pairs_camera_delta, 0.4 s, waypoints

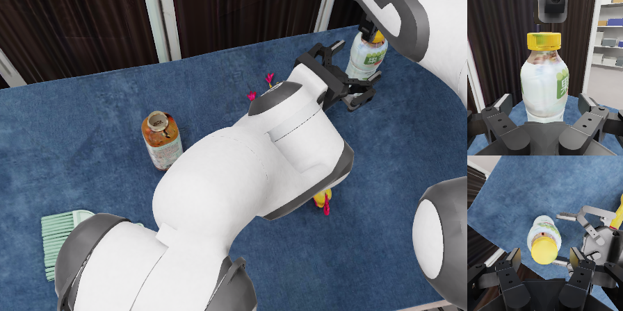R 257 -235 962, 1 39 92, -63 72 -30, 64. L 240 -183 1050, 72 -55 41, 68 68 -28, 85. Camera 1038, 0 -38 -93

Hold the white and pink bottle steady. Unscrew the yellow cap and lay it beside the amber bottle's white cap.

R: position x=+0 y=+6 z=+17 rotation rx=+0.3 ry=+0.0 rz=+0.0 grip=-4 | L: position x=+17 y=-15 z=+10 rotation rx=+0.0 ry=-0.1 rz=+0.1 grip=-40
